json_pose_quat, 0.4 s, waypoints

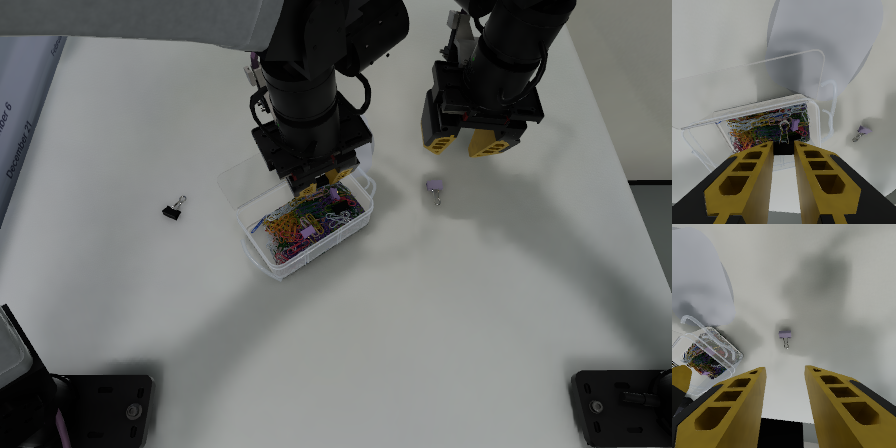R 271 -110 89, -3 13 -99, -1 -99 -13, 37. L 239 45 70, 6 -7 -100, 43 -90 8, 19. Camera -60 30 513, 48 -1 -88, -1 -100 0
{"right": {"position": [0.271, -0.110, 0.089], "rotation": [0.066, -0.998, 0.003, 0.013], "gripper": 0.037}, "left": {"position": [0.239, 0.045, 0.070], "rotation": [0.038, 0.974, 0.220, 0.022], "gripper": 0.019}}

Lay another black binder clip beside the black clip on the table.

{"right": {"position": [0.271, -0.108, 0.088], "rotation": [0.067, -0.998, 0.000, 0.012], "gripper": 0.038}, "left": {"position": [0.250, 0.094, 0.097], "rotation": [0.050, 0.987, 0.154, 0.015], "gripper": 0.014}}
